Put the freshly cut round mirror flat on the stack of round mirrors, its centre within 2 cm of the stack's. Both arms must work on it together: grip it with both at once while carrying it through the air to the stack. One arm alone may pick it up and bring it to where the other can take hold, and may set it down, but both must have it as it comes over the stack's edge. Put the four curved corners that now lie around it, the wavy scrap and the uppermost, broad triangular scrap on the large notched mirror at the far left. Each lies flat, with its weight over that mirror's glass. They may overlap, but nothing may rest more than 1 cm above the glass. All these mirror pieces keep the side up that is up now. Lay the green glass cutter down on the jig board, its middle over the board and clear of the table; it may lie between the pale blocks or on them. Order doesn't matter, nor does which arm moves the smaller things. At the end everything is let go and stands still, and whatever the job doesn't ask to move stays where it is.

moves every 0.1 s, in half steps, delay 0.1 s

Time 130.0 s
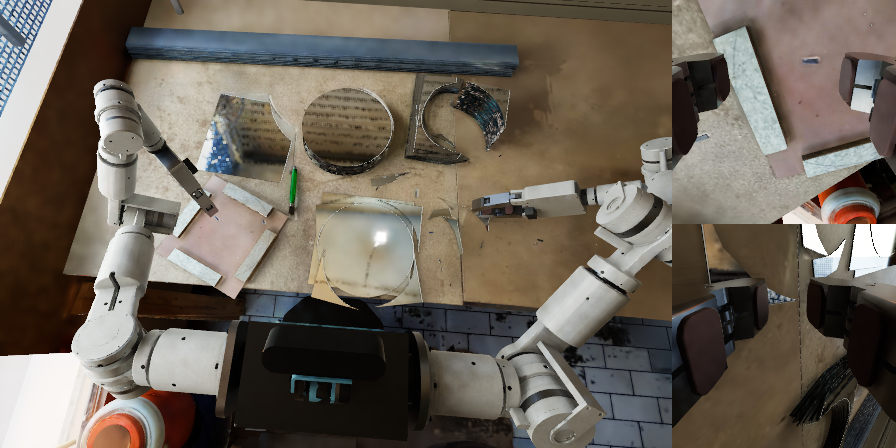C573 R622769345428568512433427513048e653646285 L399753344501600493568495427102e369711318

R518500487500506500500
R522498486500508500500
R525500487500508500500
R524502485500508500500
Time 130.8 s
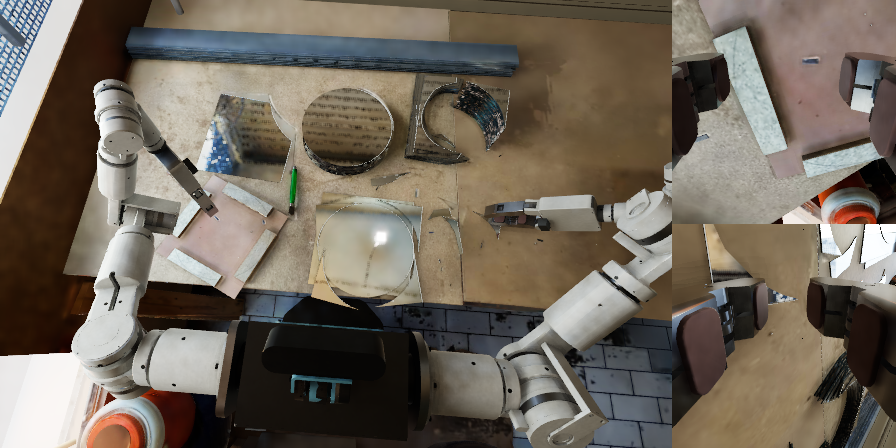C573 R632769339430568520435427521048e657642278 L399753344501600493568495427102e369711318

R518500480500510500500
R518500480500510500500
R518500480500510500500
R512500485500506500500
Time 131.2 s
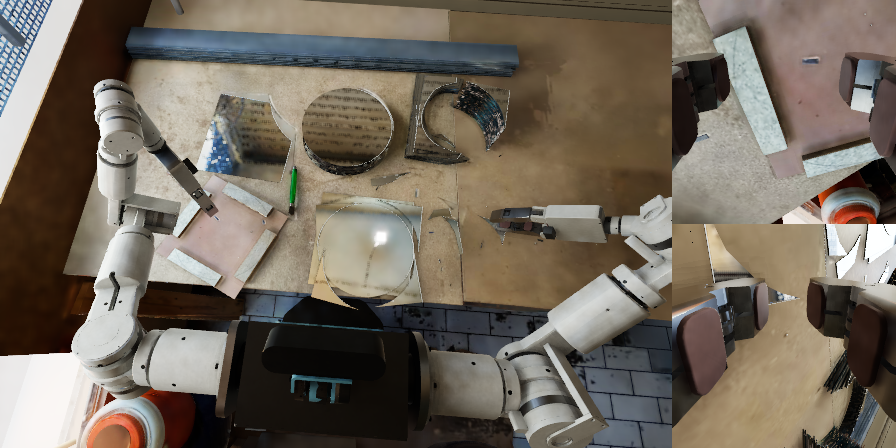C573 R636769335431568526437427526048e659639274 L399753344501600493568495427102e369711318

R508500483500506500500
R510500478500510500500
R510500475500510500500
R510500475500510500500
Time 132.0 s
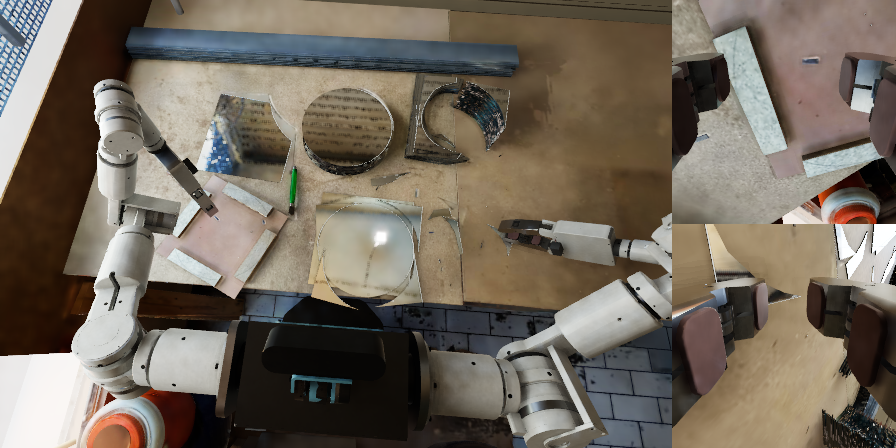C573 R642769326435568534441427534048e660634267 L399753344501600493568495427102e369711318

R501500471500504500500
R501502471
R501502471500504500500
R499500479
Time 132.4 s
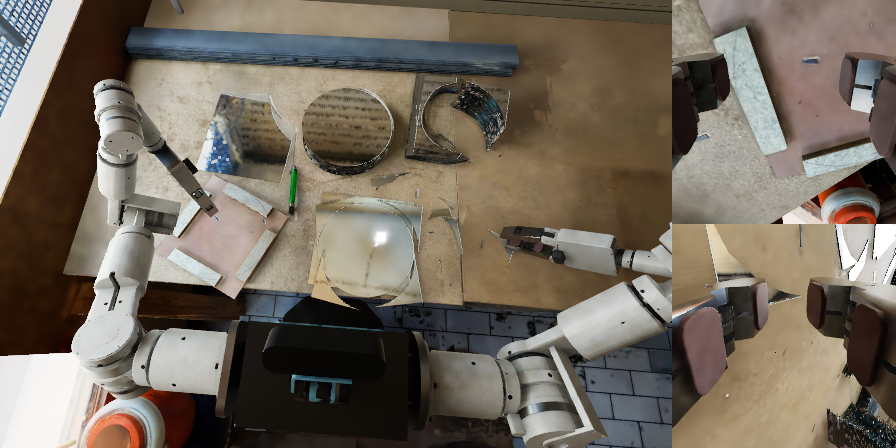C573 R642769320436568536442427535048e661632264 L399753344501600493568495427102e369711318

R496500479
R496500474
R497500472
R497500472
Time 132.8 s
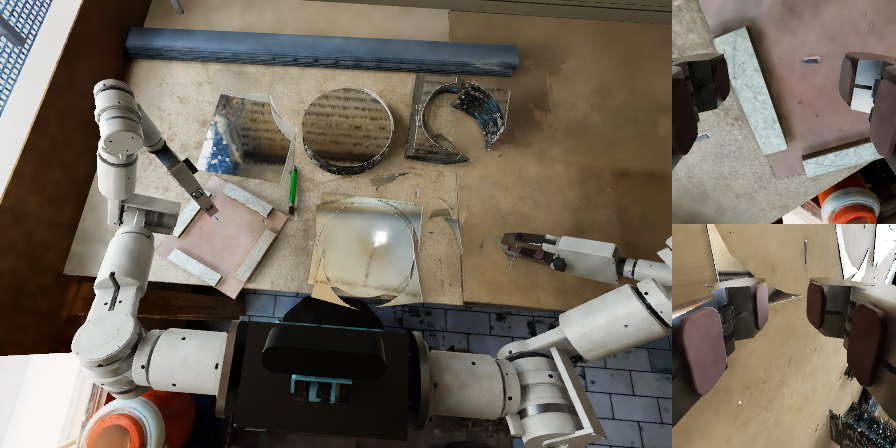C573 R642769315437568537442427536048e661630261 L399753344501600493568495427102e369711318

R498502473
R497502476
R494500475
R495500473
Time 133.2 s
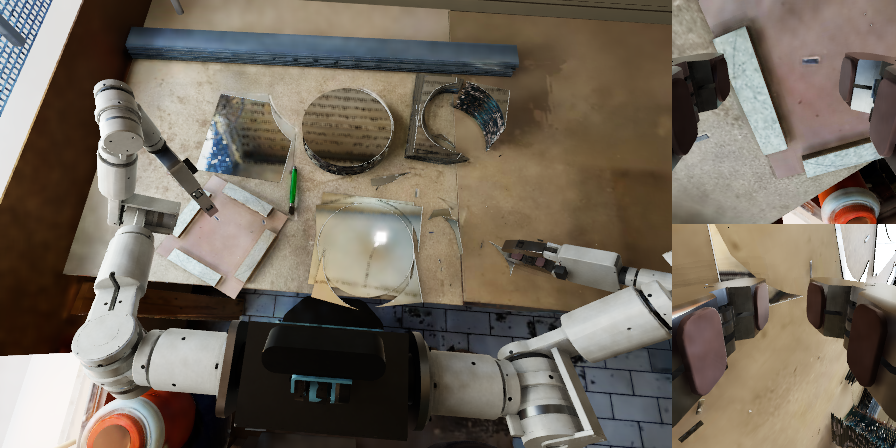C573 R642769309437568537442427536048e661629259 L399753344501600493568495427102e369711318

R497502472
R497502472
R495500473
R495500477
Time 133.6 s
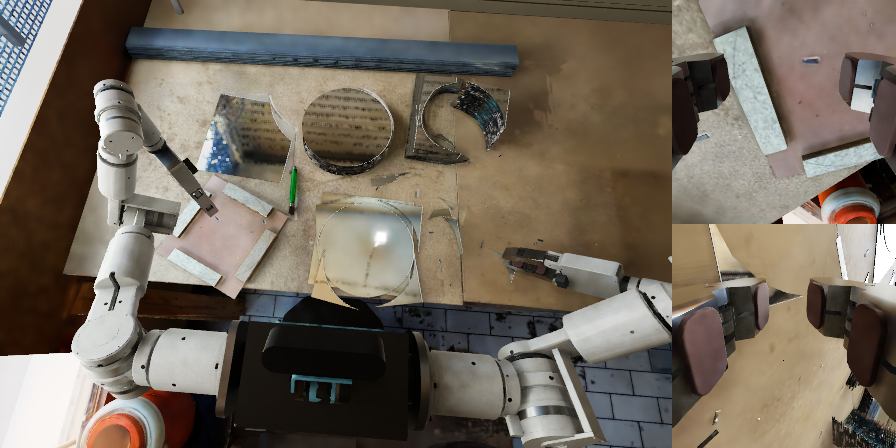C573 R642769303437568537442427536048e661628257 L399753344501600493568495427102e369711318

R496500474e501502502
R497502472e499502503
R497502472
R495500473
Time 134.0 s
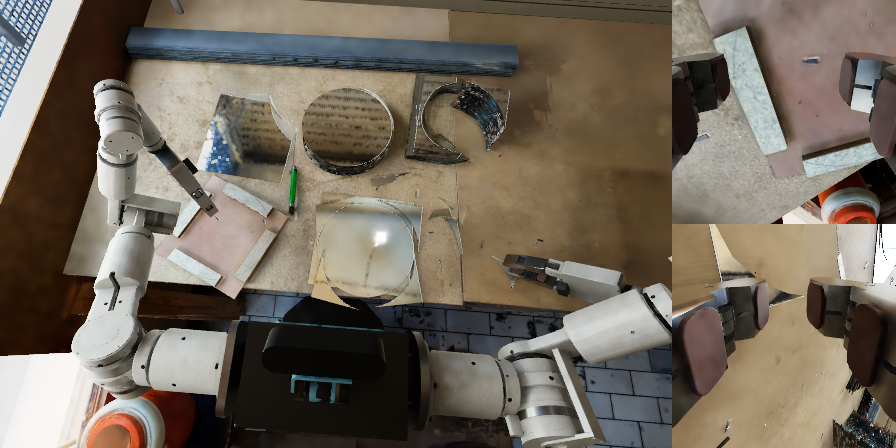C573 R641769298437568537442427536048e661628257 L399753344501600493568495427102e369711318

R497502472
R496502474
R494500475
R496500474
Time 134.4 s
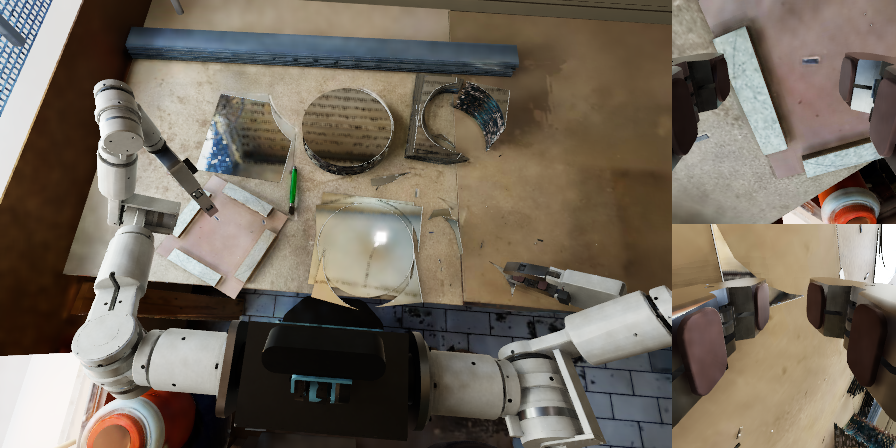C573 R641769292437568537442427536047e662627255 L399753344501600493568495427102e369711318

R497502472
R496502474
R495500477e501506506
R496500479e502506508
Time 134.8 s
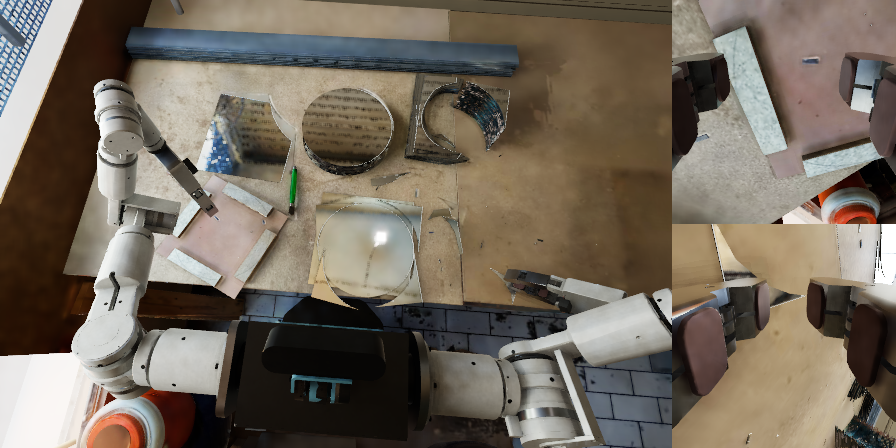C573 R641769287437568537442427536047e662627253 L399753344501600493568495427102e369711318

R497504480
R498502485
R498500485
R496502486
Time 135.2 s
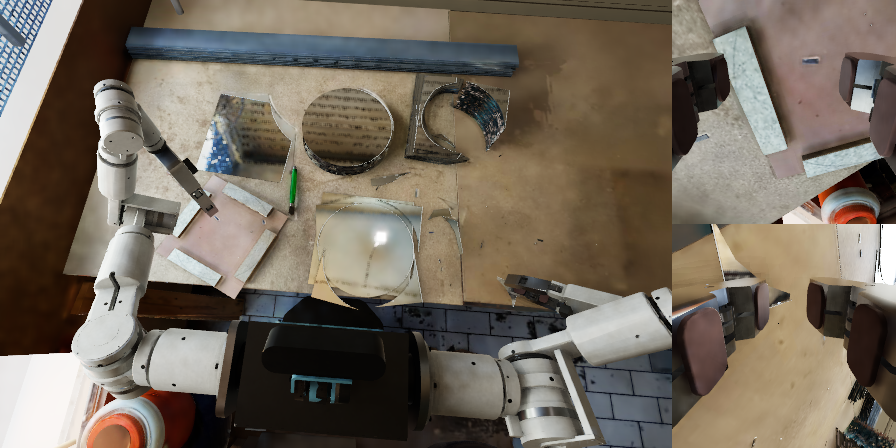C573 R641769283437568537442427536047e662627254 L399753344501600493568495427102e369711318

R494502487
R496500486
R497500488
R496502490e502508508
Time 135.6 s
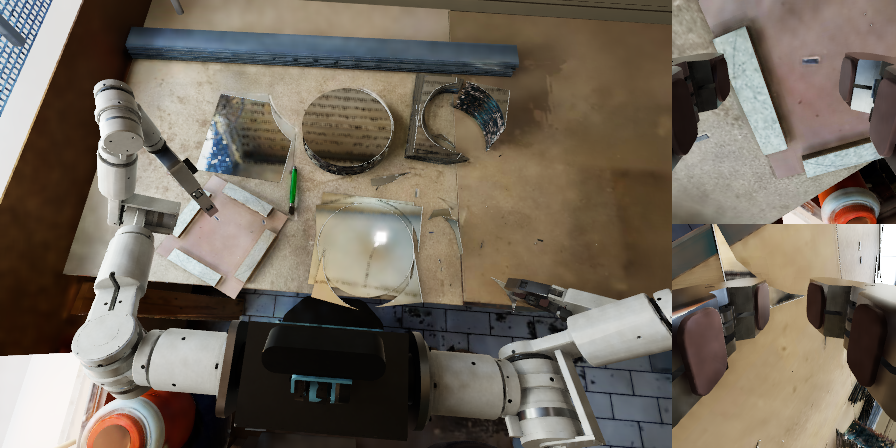C573 R640769280437568537442427536047e663627253 L399753344501600493568495427102e369711318

R498502492e502508511
R496502490
R498502492
R499502494
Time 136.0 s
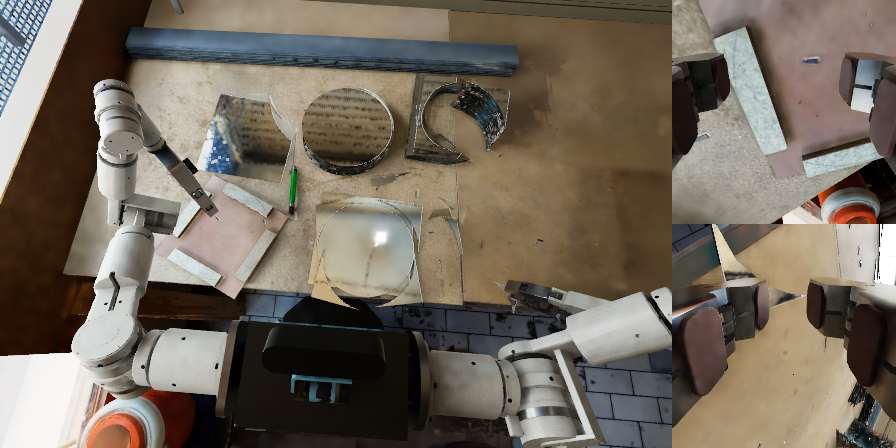C573 R640769279437568537442427536047e663628254 L399753344501600493568495427102e369711318

R496500493
R496500493
R499502494
R497502495
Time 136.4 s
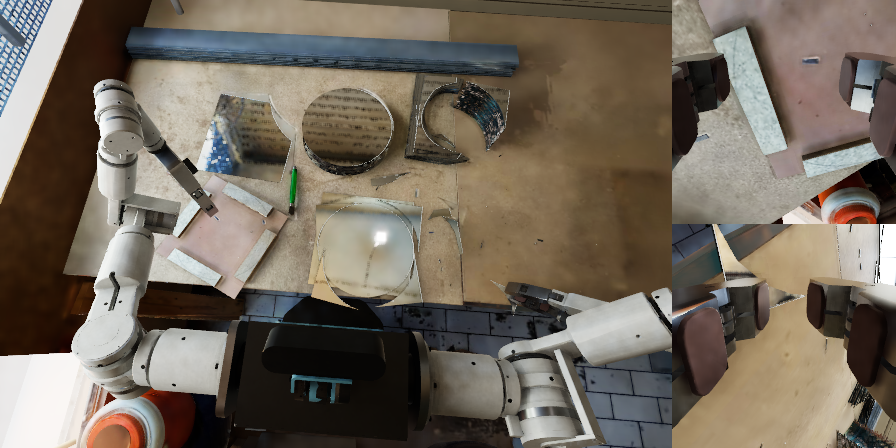C573 R640769277437568537442427536047e663628254 L399753344501600493568495427102e369711318

R497500495
R499500494e502508511
R497502495e502508511
R498504492
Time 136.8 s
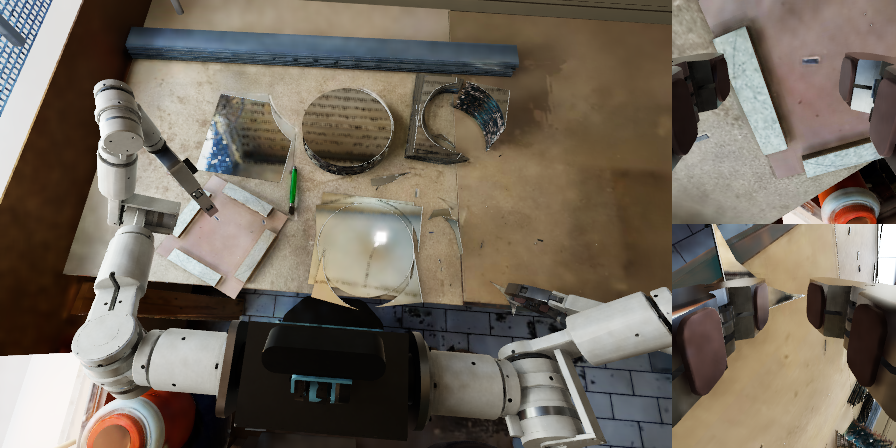C573 R640769277437568537442427536047e663629255 L399753344501600493568495427102e369711318

R497502495
R497500495
R497500495
R498502497
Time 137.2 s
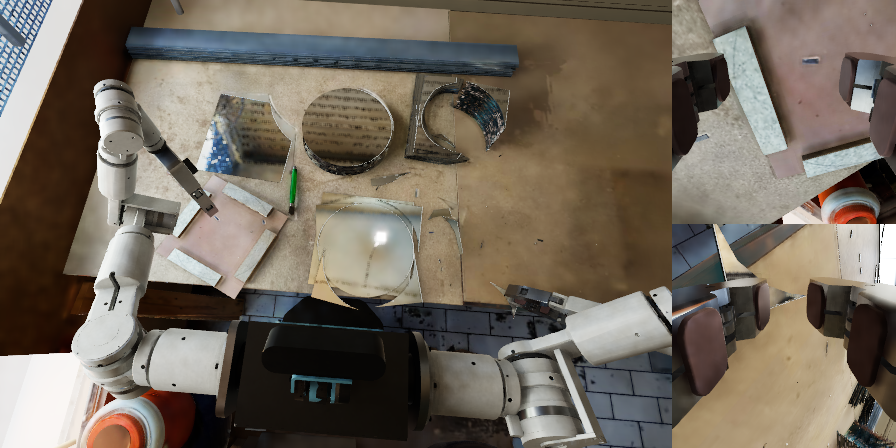C573 R640769276437568537442427536047e663629255 L399753344501600493568495427102e369711318

hold
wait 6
R494500487
R494500475
R495500473
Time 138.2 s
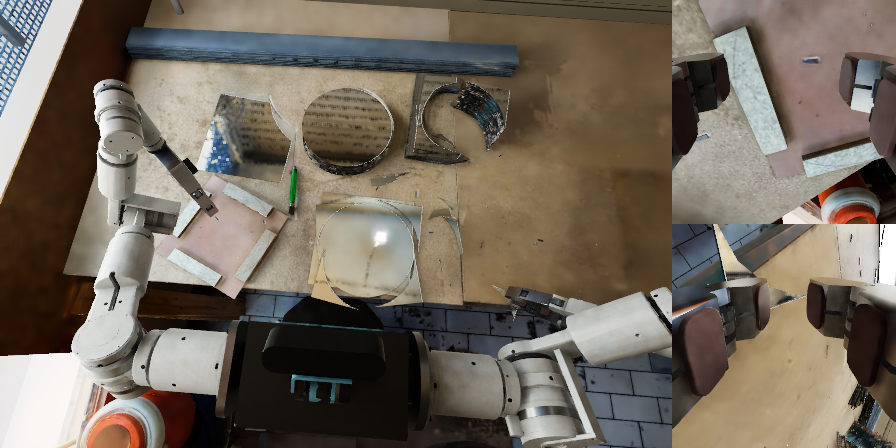C573 R640769274437568537442427536047e663629254 L399753344501600493568495427102e369711318

R495500473499498503500
R495502477
R495496489
R496486498
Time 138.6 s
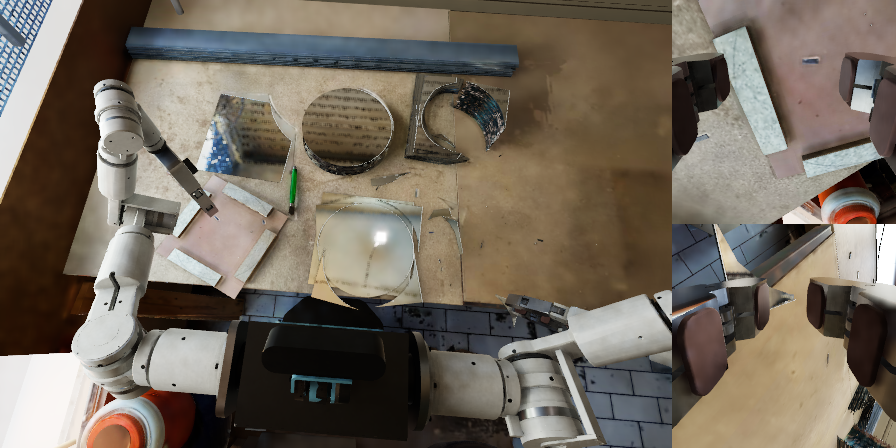C573 R639769269436568536443426536047e664629253 L399753344501600493568495427102e369711318

R499476498
R501470497e486492511
R510462470496500493500e464476517
R517458440491500485500
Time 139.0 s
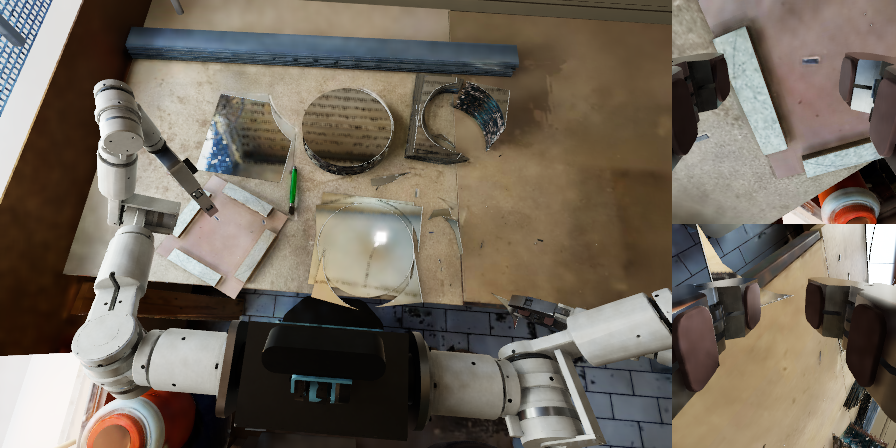C573 R640763266437569536442427537051e661627254 L399753344501600493568495427102e369711318

R518456433489500481500
R519456435489500481500
R519456435489498481500
R519456435489498481500
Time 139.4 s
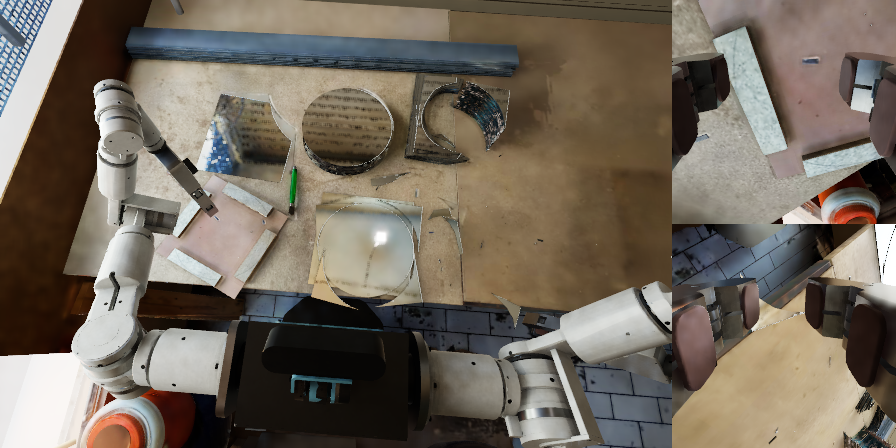C573 R644754252447580530433440543051e648618257 L399753344501600493568495427102e369711318

R520454436490500480500e442478517
R520454436490500480500e448482518
R509476462492500491500
R501496490
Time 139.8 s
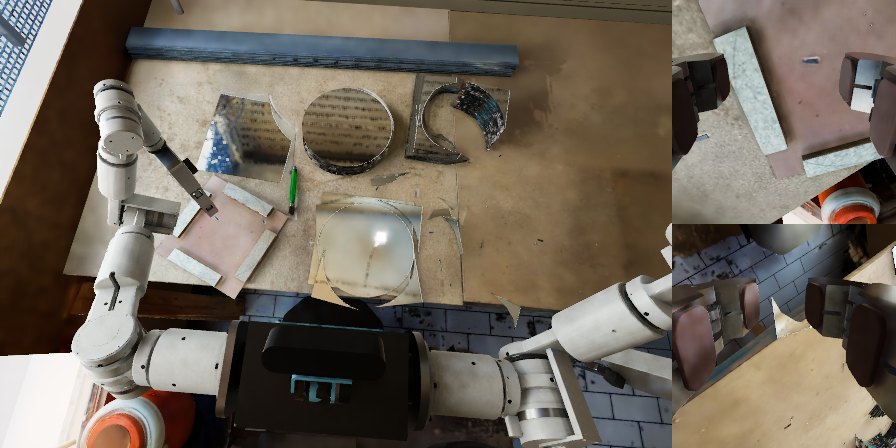C573 R649745239459588523425453546051e636612259 L399753344501600493568495427102e369711318

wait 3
L501500502e499500498
L504502510502498499500e495500499
L507504519505494497500e488500496
L511504529509492495500e481498493
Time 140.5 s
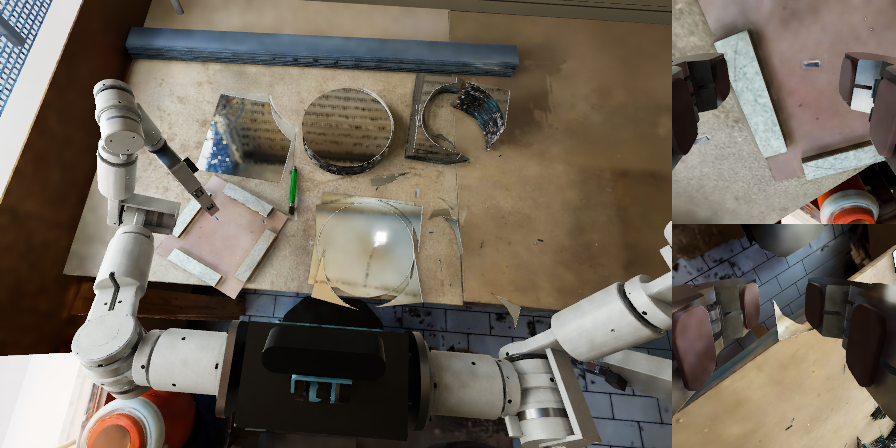C573 R649744239459588523425453546051e636612260 L400753345502600495569495428102e369711318

L511506540510490494500e476498491
L511506552512488493500e471496492
L506504564515486493500e467494488
L503502578518484491500e463494485
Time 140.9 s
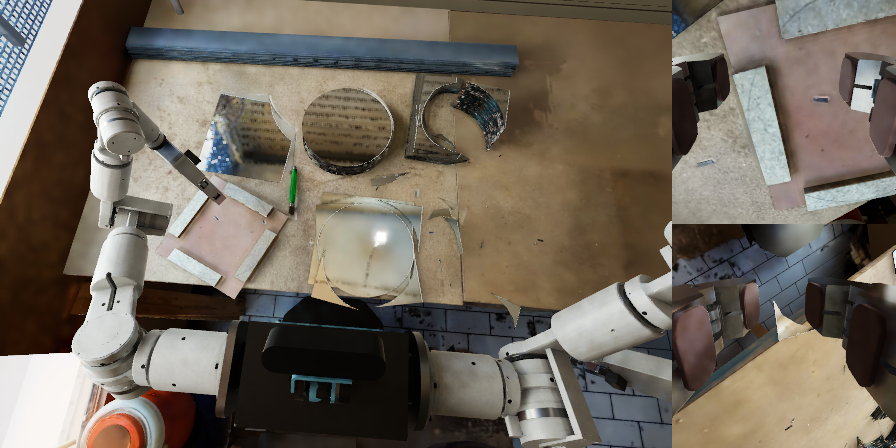C573 R648744239459588523425453546051e636612260 L403754356507600504575497434102e363710316

L498500588521484492500e459494483
L491494600525486494500e456490482
L482486612527486495500e454488479
L470478619530486496500e450488476
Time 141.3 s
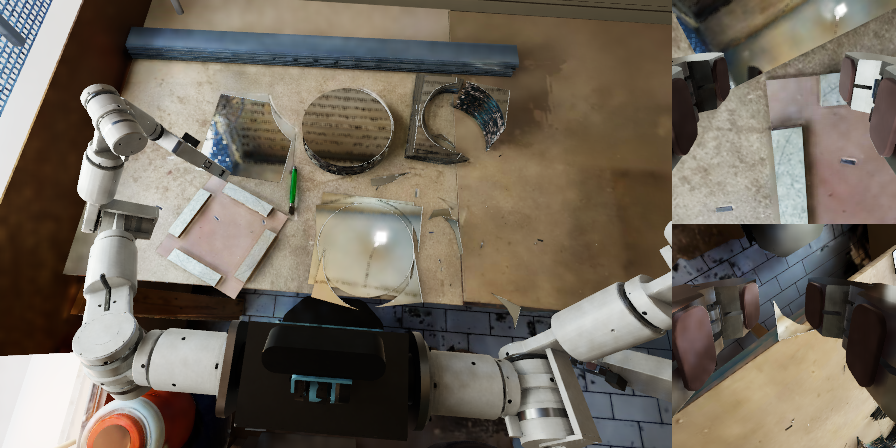C573 R648744239459588523425453546051e636612260 L403752377512597523582503443102e354708312

L460470626534486498500e448488473
L450460629537488499500e448486469
L443448629539492502500e447484467
L435436627539492507500e449480466
